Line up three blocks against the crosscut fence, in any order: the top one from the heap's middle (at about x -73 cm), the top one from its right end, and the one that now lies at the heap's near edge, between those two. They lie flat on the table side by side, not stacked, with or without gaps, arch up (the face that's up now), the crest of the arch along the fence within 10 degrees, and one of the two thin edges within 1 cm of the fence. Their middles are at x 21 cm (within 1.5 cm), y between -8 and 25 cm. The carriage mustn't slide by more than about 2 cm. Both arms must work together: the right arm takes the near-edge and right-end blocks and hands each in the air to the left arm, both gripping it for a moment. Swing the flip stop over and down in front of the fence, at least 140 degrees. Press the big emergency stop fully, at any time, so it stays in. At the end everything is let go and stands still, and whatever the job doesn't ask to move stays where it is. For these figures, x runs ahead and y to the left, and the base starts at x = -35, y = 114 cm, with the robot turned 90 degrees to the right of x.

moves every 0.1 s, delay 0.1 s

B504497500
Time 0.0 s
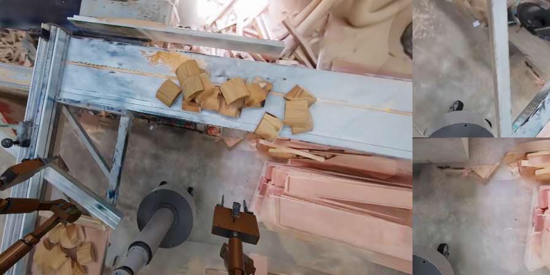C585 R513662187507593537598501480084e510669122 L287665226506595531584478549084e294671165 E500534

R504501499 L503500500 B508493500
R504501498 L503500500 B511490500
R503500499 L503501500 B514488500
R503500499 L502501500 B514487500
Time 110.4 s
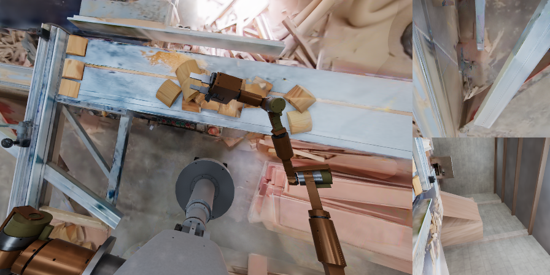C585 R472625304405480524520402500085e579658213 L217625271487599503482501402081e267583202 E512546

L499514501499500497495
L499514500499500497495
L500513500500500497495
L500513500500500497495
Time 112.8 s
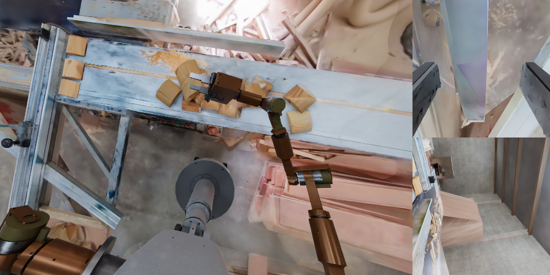C585 R472625304405480524520402500085e579658213 L216652272499600500481500402043e268592206 E512546

L500500500500500500495
L500500500500500500495
L500500500500500500495
L500500500500500500495
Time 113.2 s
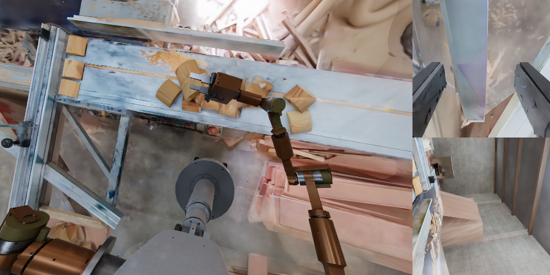C585 R472625304405480524520402500085e579658213 L216652272499600500481500402036e268592206 E512546

L500500500500500500495
L500500500500500500495
L500500500500500500495
L500500500500500500495
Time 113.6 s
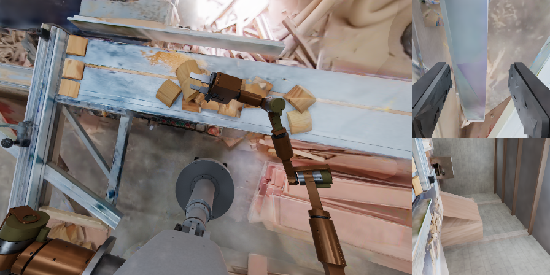C585 R472625304405480524520402500085e579658213 L216652272499600500481500402030e268592206 E512546

L500500500500500500495
L500500500500500500495
L500500500500500500495
L500500500500500500495
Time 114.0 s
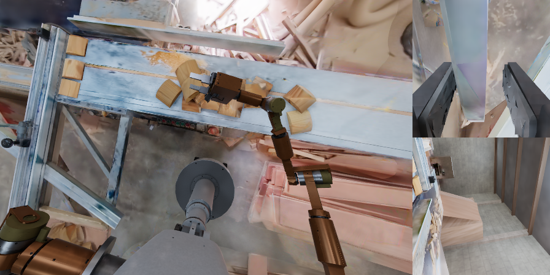C585 R472625304405480524520402500085e579658213 L216652272499600500481500402023e268592206 E512546

L500500500500500500495
L500500500500500500495
L500500500500500500495
L500500500500500500495
